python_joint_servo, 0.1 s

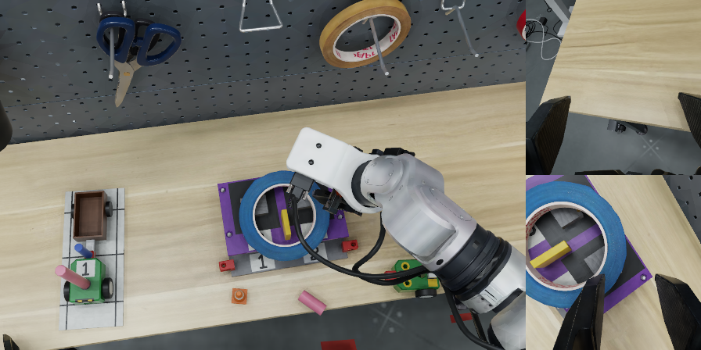R joints -57 -23 35 9 -4 61 37, 342 -45 110, 38 34 -86, 85 -49 18, 36. L joints 3 27 25 23 -10 4 -8, 183 411 44, 69 41 -59, 27 -91 -31, 82. Camera 107 55 787, 35 -3 -94, -10 -100 0
right.servo_j([-0.988, -0.407, 0.614, 0.157, -0.063, 1.059, 0.643])
right.gripper.move(0.036)
left.servo_j([0.044, 0.475, 0.431, 0.401, -0.179, 0.063, -0.133])
left.gripper.move(0.082)

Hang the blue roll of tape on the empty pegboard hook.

right.servo_j([-1.048, -0.361, 0.644, 0.269, -0.068, 1.004, 0.649])
